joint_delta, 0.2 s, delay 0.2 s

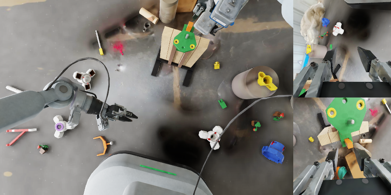R joints 34 72 -74 67 4 24 -69, 594 -5 425, 9 17 -98, 28 94 19, 36. L joints 8 -15 77 -99 38 -46 -7, 227 153 251, -12 -84 -53, -46 52 -72, 45. Camera 289 69 967, 5 7 -100, 23 -97 -5

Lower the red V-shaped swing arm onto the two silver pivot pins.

R483428517522562490525501 L100456977521623499352501
